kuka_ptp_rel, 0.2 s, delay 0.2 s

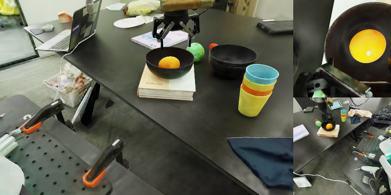R joints 3 31 1 -113 -5 148 -37, 618 42 129, 4 -2 -100, -71 70 -4, 89. Camera 54 -310 410, 61 53 -60, 64 -77 -3

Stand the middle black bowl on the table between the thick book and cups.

PTP_REL {A1 0.14, A2 1.47, A3 -0.78, A4 2.86, A5 -1.00, A6 -0.53, A7 0.27}
